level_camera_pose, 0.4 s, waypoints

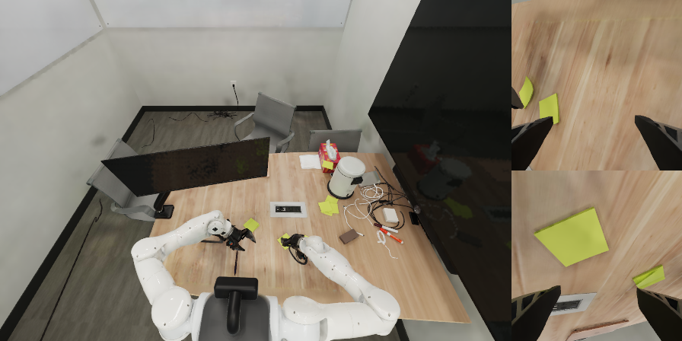R 173 1149 486, -37 76 53, -92 -25 -30, 72. L -49 1125 432, 62 76 -19, -78 55 -30, 79. Camera 1246, -1 76 65, 100 1 0
R543787372463576553408475470072 L488781358562576481422555470079

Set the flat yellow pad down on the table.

R543801372481586548415511448080 L488781358562576481422555471079
